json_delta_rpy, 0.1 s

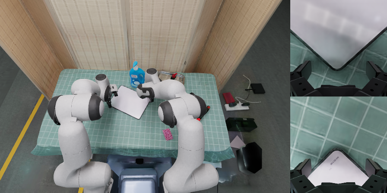R 627 -58 32, -1 1 -100, -94 -34 1, 85. L 565 264 29, -1 0 -100, -94 -34 1, 85. Camera -86 -21 1189, 53 0 -85, 3 -100 2

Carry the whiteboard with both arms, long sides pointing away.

{"right": {"position": {"x": -0.1, "y": 0.0, "z": 0.5}}}
